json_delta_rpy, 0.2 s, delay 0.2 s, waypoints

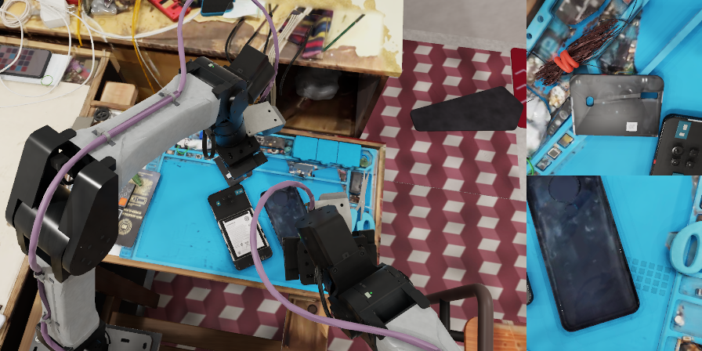R 223 -109 116, 49 13 -86, 26 -97 -1, 89. L 381 72 92, 11 -2 -99, -76 -65 -7, 88. Camera 53 -37 798, 37 6 -93, 16 -99 0

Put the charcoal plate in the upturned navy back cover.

{"right": {"position": {"x": -12.5, "y": -47.6, "z": 20.0}, "rotation": {"roll": -0.9, "pitch": 5.4, "yaw": -2.3}}, "left": {"position": {"x": -2.6, "y": 5.3, "z": -21.2}, "rotation": {"roll": 1.0, "pitch": 2.0, "yaw": -1.4}, "grip": 1.00}}
